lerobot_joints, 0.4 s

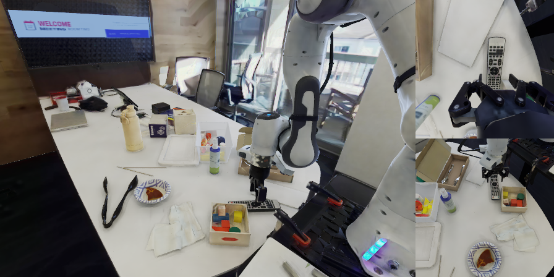R joints -10 40 -5 -143 -57 185 -11, 378 -29 59, 0 1 -100, -79 61 1, 76. Camera 36 527 642, 67 -59 -46, -65 -76 2
{"j1.pos": -10.4, "j2.pos": 40.5, "j3.pos": -5.4, "j4.pos": -143.4, "j5.pos": -56.8, "j6.pos": 184.7, "j7.pos": -11.3, "grip.pos": 87}

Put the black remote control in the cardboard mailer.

{"j1.pos": -9.3, "j2.pos": 40.5, "j3.pos": -6.4, "j4.pos": -143.4, "j5.pos": -56.8, "j6.pos": 185.1, "j7.pos": -10.9, "grip.pos": 87}
